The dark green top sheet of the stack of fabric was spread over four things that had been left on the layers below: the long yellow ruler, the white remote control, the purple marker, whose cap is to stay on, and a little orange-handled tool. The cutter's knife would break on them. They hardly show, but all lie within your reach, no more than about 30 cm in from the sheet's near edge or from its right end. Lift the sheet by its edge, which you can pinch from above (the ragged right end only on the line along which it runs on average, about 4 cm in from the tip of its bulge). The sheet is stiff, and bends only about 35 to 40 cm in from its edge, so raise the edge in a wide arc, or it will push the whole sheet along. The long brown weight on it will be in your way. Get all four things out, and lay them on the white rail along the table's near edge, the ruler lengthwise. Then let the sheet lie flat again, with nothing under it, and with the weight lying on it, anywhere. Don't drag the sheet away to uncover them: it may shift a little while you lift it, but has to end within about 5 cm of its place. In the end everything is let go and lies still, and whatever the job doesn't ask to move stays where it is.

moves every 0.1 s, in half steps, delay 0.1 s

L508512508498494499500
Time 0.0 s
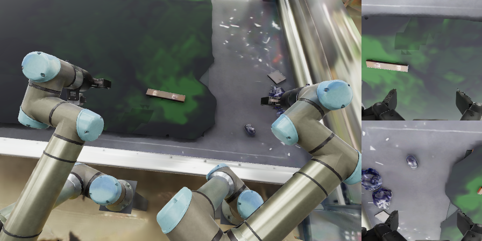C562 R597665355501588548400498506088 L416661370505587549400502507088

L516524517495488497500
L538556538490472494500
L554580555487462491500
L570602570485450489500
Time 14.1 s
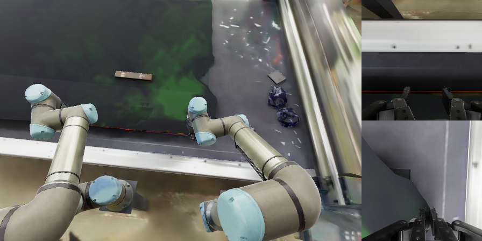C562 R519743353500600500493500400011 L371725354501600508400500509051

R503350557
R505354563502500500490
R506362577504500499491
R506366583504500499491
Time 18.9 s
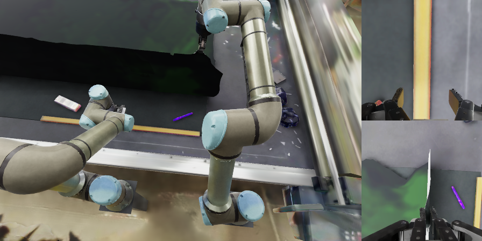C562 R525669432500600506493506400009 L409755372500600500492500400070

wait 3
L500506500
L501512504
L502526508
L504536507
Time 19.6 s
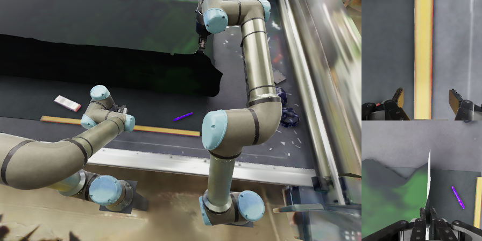C562 R525669432500600506493506400009 L410757373500600500492500400070

L503540503
L502538501
L500528500
L500520498
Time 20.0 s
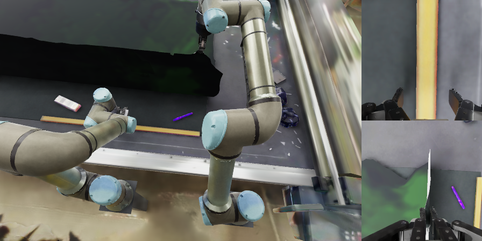C562 R525669432500600506493506400009 L410763374500600500492500400070

L500510498500500500460
L500504498500500500460
L500502498500500500460
L500500498500500500460
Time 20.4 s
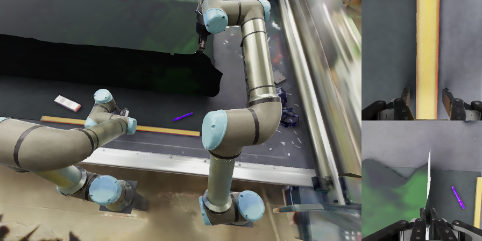C562 R525669432500600506493506400009 L410765374500600500492500400044

L500500498500500500464
L500500498500500500468
L500498498500500500468
L500496500500500500468
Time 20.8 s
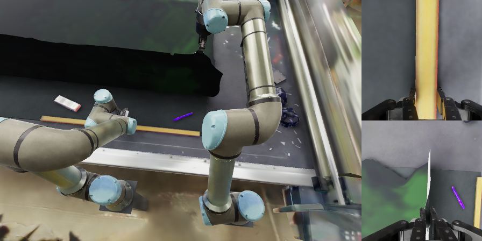C562 R525669432500600506493506400009 L410765374500600500492500400033

L500486500
L500478502
L500482502
L500492502
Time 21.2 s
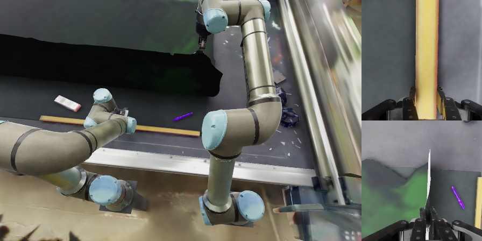C562 R525669432500600506493506400009 L410763373500600500492500400033

hold
hold
L504488499
L507476496
L531458482
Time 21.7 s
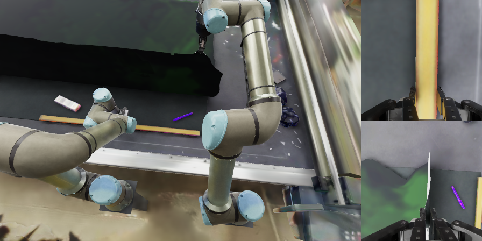C562 R525669432500600506493506400009 L410761373500600500492500400033

L548448470
L585462445
L606482429
L628500416
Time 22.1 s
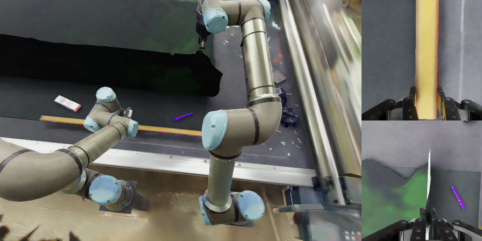C562 R525669432500600506493506400009 L421754367500600500492500400033

L630500415
L631504413
L631504411
L631504413
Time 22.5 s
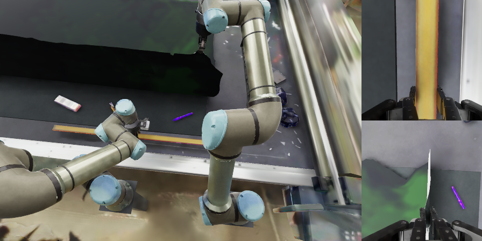C562 R525669432500600506493506400009 L444754351500600500492500400033

L631504413
L631504413
L629504411
L631504411
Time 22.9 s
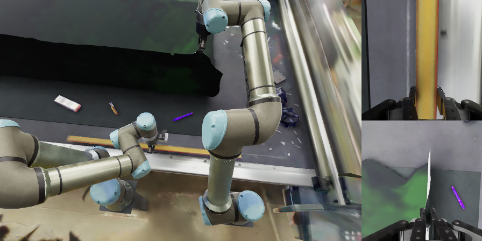C562 R525669432500600506493506400009 L471755333500600500492500400033

L632504415
L612518428
L593534441
L551544465
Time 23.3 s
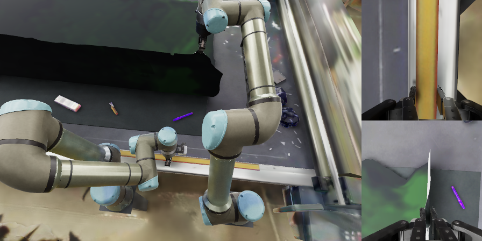C562 R525669432500600506493506400009 L490757321500600500492500400033

L528544481
L505532497
L501522498
L498508500
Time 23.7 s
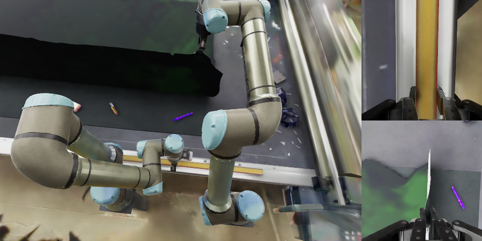C562 R525669432500600506493506400009 L495764318500600500492500400033

L498504500
L500500500500500500524
L500500500500500500524
L500500500500500500524
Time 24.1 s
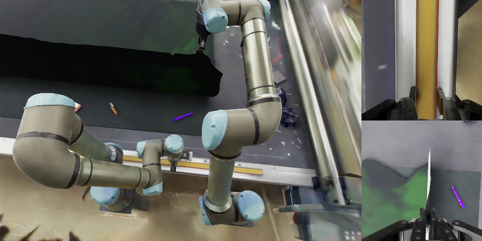C562 R525669432500600506493506400009 L495764318500600500492500400037

L500500500500500500516
hold
hold
hold
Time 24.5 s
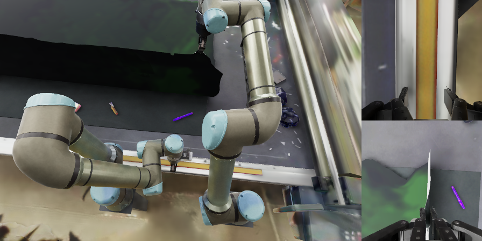C562 R525669432500600506493506400009 L495764318500600500492500400057

L500488500
L500476500
L503448512
L504432524500496500500
L512436565500486500500
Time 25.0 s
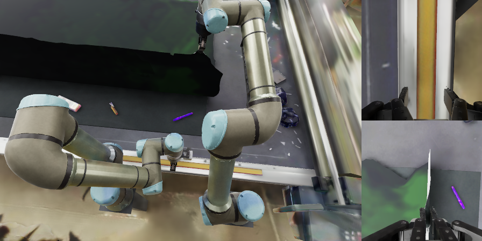C562 R525669432500600506493506400009 L495759319500600500492500400057

L517454597500478500500
L522474633500472500500
L522480643500470500500
L524486651500468500495
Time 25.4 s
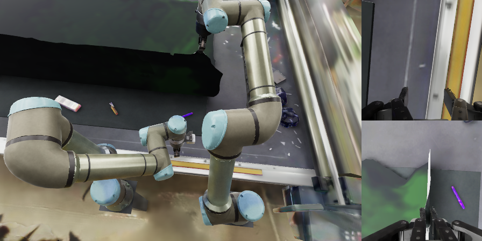C562 R525669432500600506493506400009 L498751336500600500505500400057

L523488649500468500495
L523488649500468500494
L523486649500468500500
L522492645500468500500
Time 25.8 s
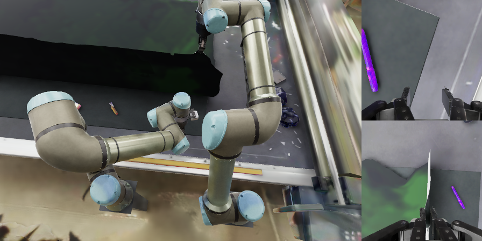C562 R525669432500600506493506400009 L502748363500600500525500403051

L521498639500470500500
L517524613500478500500
L515544589500486500500
L509550553
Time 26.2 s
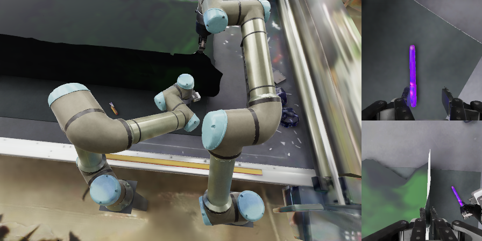C562 R525669432500600506493506400009 L506749387500600500541500409051

L506538534
L501520512
L501508506
hold
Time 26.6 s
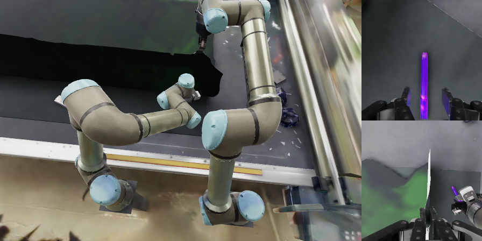C562 R525669432500600506493506400009 L507756392500600500543500410051

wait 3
L498506500
L496512499
L494526499
L491536498
L494542499
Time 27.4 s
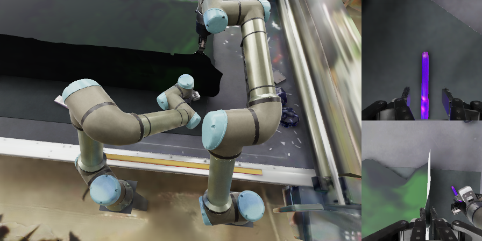C562 R525669432500600506493506400009 L507758392500600500543500410051

L498538499
L500528500
L500520498
L500510498498500500460
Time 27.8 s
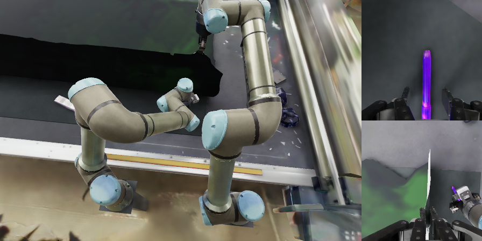C562 R525669432500600506493506400009 L506764392500600500543500410051

L498506499499500502460
L500500500500500500460
L500500500500500500468
L502498500500500500483
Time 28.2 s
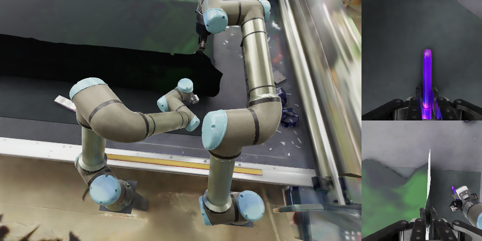C562 R525669432500600506493506400009 L506765392500600500543500410015

L500498498500500500487
L500490500500500500487
L502482500500500500487
L502482500
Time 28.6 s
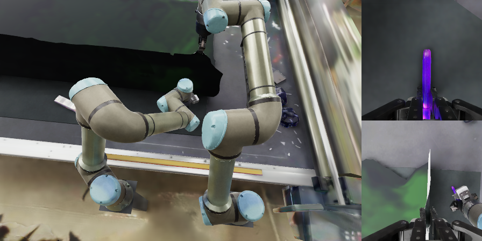C562 R525669432500600506493506400009 L506764392500600500543500410013

L500490500
hold
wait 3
L496488499
L491478496
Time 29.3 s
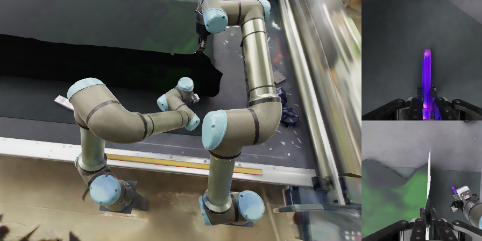C562 R525669432500600506493506400009 L506763392499600500543500410013

L468458487500502500490
L448448480
L410460466500508500490
L384478456500512500490
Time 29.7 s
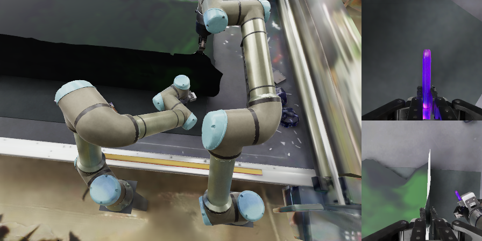C562 R525669432500600506493506400009 L499756390499600500541500409013

L360498447500514500490
L357498446502514500490
L355502444502514500490
L357500444500514500490
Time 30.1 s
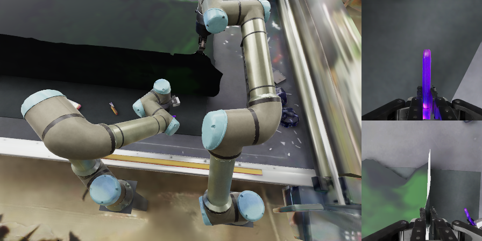C562 R525669432500600506493506400009 L475754380499600500534500406013

L355500444500514500490
L355500444500514498490
L355502442500514498490
L357502444500514500490
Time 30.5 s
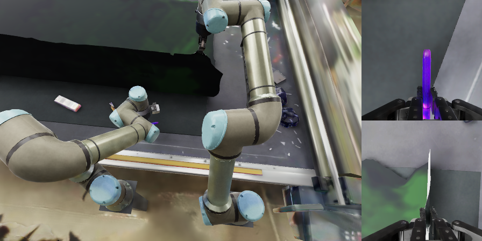C562 R525669432500600506493506400009 L449754370500600500525500403013

L357502444500514500490
L355502444500514500490
L355502442500514500490
L356502442500514500490
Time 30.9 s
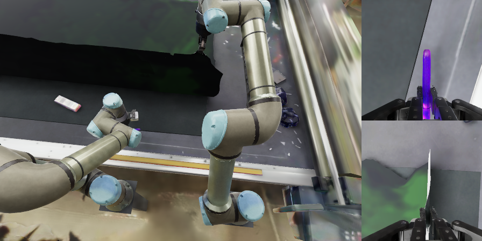C562 R525669432500600506493506400009 L423755360500600500516500401013

L355502442500514500490
L355502442500514500490
L355502442500516500490
L356502442500514500490
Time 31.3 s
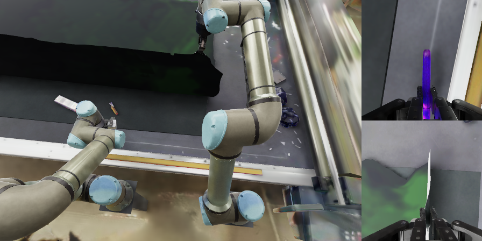C562 R525669432500600506493506400009 L397755350500600500507500400013

L355502444500514500490
L357502444500514500490
L355502444500516500490
L355502444500514500490
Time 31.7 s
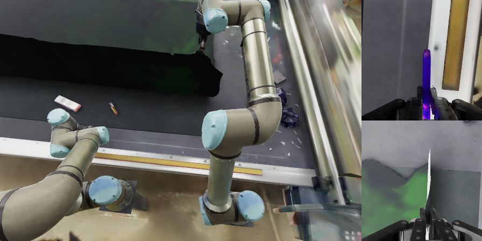C562 R525669432500600506493506400009 L371755339500600500498500400013

L378518455500510500490
L402534462500508500490
L448546480
L473542490
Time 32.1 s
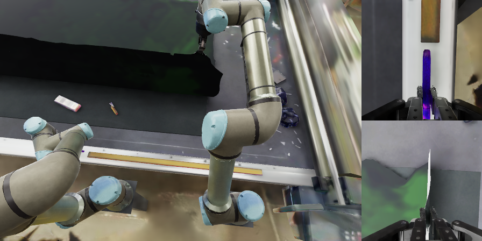C562 R525669432500600506493506400009 L350759331500600500492500400013

L496532499
L498522499
L500510500
hold
